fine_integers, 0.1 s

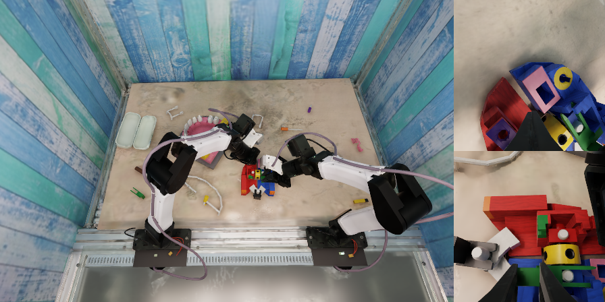R 206 -66 63, 4 72 -70, 100 -6 -1, 17. L 283 -33 45, -2 -51 -86, -56 -71 43, 0. Camera -176 59 924, 50 1 -86, -1 -100 -2
20597,-6628,6294,-18139,-16923,-7528,1684,28279,-3311,4477,25069,-7698,1853,0

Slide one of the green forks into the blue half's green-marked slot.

20805,-6644,6276,-18233,-16859,-7580,3184,28104,-2912,4090,25261,-7654,1676,48
